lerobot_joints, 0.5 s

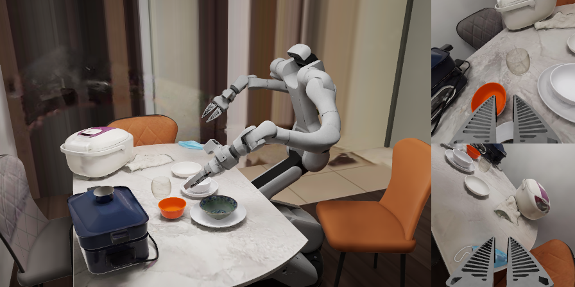R joints -134 -23 58 -146 5 -8 47, 360 -379 176, 80 26 -54, 58 -56 59, 26. L joints 53 52 6 -97 -7 38 -54, 665 304 114, 62 -41 -67, -72 -64 -27, 34. Camera 1067 1677 817, -33 -88 -34, -94 35 0
{"right_j1.pos": -133.8, "right_j2.pos": -23.2, "right_j3.pos": 57.8, "right_j4.pos": -145.8, "right_j5.pos": 5.4, "right_j6.pos": -7.9, "right_j7.pos": 47.0, "right_grip.pos": 21, "left_j1.pos": 52.7, "left_j2.pos": 51.6, "left_j3.pos": 6.5, "left_j4.pos": -97.1, "left_j5.pos": -7.4, "left_j6.pos": 37.6, "left_j7.pos": -53.6, "left_grip.pos": 29}

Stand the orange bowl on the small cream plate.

{"right_j1.pos": -134.3, "right_j2.pos": -22.6, "right_j3.pos": 58.6, "right_j4.pos": -145.9, "right_j5.pos": 5.9, "right_j6.pos": -8.1, "right_j7.pos": 47.4, "right_grip.pos": 22, "left_j1.pos": 52.7, "left_j2.pos": 51.6, "left_j3.pos": 6.5, "left_j4.pos": -97.1, "left_j5.pos": -7.3, "left_j6.pos": 37.7, "left_j7.pos": -53.6, "left_grip.pos": 30}
